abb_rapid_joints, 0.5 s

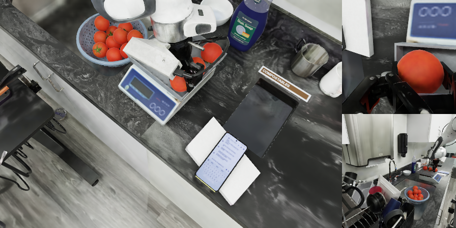R joints -29 39 -22 -102 5 149 -47, 445 -545 106, -2 -25 -97, 4 97 -26, 59. Camera 135 -717 672, 35 22 -91, 63 -78 6
MoveAbsJ [-28.6,39.2,-21.7,-102.4,4.5,149.1,-47.5], vmax, fine, tool0;
g_MoveTo 58.6;

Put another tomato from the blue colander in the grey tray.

MoveAbsJ [-28.7,39.3,-21.5,-102.4,4.7,149.5,-47.4], vmax, fine, tool0;
g_MoveTo 18.7;
